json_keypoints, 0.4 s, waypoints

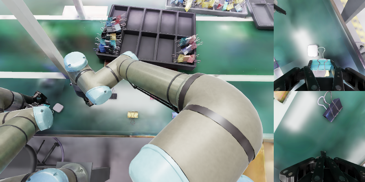R 357 277 41, -11 13 -99, -80 -60 1, 0. L 314 484 60, 18 -5 -98, -87 47 -18, 52. Camera 81 18 777, 43 1 -90, 2 -100 0
{"right": {"points": [370.3, 260.7, 159.3, 365.4, 282.6, 41.0, 349.5, 270.5, 41.1]}, "left": {"points": [292.4, 490.3, 177.9, 282.9, 500.7, 53.4, 345.4, 467.2, 66.7]}}

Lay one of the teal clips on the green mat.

{"right": {"points": [370.2, 260.8, 164.2, 381.4, 294.7, 45.8, 333.6, 258.5, 46.1]}, "left": {"points": [292.5, 490.1, 178.1, 300.3, 491.3, 57.3, 328.5, 476.2, 63.4]}}
